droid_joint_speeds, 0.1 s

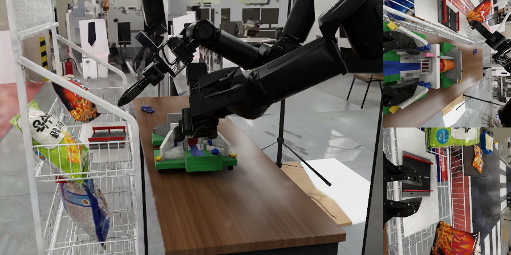R joints -26 -4 -3 -97 -10 69 -9, 648 -271 135, 76 -7 -65, -9 -100 0, 30. L joints -62 35 -90 -63 43 -9 -54, 473 25 94, -8 -82 -56, -100 10 0, 56. Camera 698 1046 438, -20 -94 -29, -98 21 0

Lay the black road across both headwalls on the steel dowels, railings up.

[-0.01, 0.03, 0.02, 0.03, 0.00, -0.02, -0.01, 0.68, 0.00, 0.00, 0.01, 0.00, 0.00, 0.00, 0.00, 0.39]
